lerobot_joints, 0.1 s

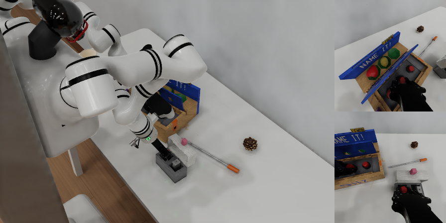R joints 81 99 -21 121 23 -72 -20, 251 -161 65, 42 -3 -91, -7 -100 0, 32. L joints -61 -93 156 93 137 55 -237, 349 49 73, 31 -21 -93, -58 -82 0, 32. Camera -260 -773 1032, 46 55 -70, 76 -65 0
{"right_j1.pos": 80.7, "right_j2.pos": 98.6, "right_j3.pos": -20.7, "right_j4.pos": 120.9, "right_j5.pos": 23.1, "right_j6.pos": -72.2, "right_j7.pos": -20.2, "right_grip.pos": 51, "left_j1.pos": -61.1, "left_j2.pos": -93.4, "left_j3.pos": 155.7, "left_j4.pos": 93.3, "left_j5.pos": 136.9, "left_j6.pos": 55.2, "left_j7.pos": -237.4, "left_grip.pos": 51}

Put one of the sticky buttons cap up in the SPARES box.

{"right_j1.pos": 80.7, "right_j2.pos": 98.9, "right_j3.pos": -20.7, "right_j4.pos": 120.8, "right_j5.pos": 23.1, "right_j6.pos": -72.6, "right_j7.pos": -20.1, "right_grip.pos": 72, "left_j1.pos": -61.0, "left_j2.pos": -93.5, "left_j3.pos": 155.8, "left_j4.pos": 93.3, "left_j5.pos": 137.0, "left_j6.pos": 55.1, "left_j7.pos": -237.4, "left_grip.pos": 72}
